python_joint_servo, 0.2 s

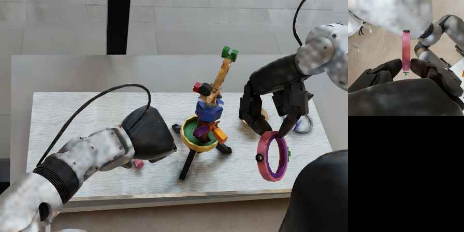R joints -100 -51 81 9 30 24 65, 248 -65 245, -82 -3 -58, 42 66 -63, 11, tips -18 90 121, -16 109 113, -53 60 56. L joints -43 69 -58 -8 39 -17 3, 298 131 99, 27 9 -96, 28 -96 -1, 28, tips 3 64 128, 2 100 131, 42 40 58. Camera -135 202 780, 61 -16 -78, -8 -99 14
right.servo_j([-1.749, -0.882, 1.408, 0.155, 0.523, 0.413, 1.130])
right.gripper.move(0.011)
right.move_thumb(-0.018, 0.090, 0.121)
right.move_index(-0.016, 0.109, 0.113)
right.move_middle(-0.053, 0.060, 0.056)
left.servo_j([-0.745, 1.208, -1.017, -0.136, 0.684, -0.304, 0.057])
left.gripper.move(0.028)
left.move_thumb(0.003, 0.064, 0.128)
left.move_index(0.002, 0.100, 0.131)
left.move_middle(0.042, 0.040, 0.058)

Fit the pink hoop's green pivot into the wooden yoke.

right.gripper.move(0.000)
left.servo_j([-0.735, 1.183, -1.024, -0.113, 0.715, -0.293, 0.087])
left.gripper.move(0.034)
left.move_thumb(0.002, 0.064, 0.128)
left.move_index(0.002, 0.099, 0.131)
